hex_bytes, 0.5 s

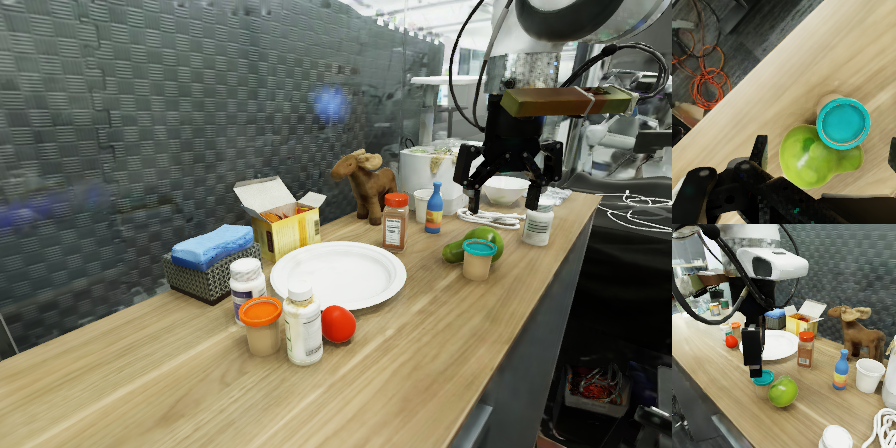R 248 186 498, 0 100 -4, -100 0 -7, 83. Camera 298, -1 37 93, 100 3 0

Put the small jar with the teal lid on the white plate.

81C8B98838137C39A3000
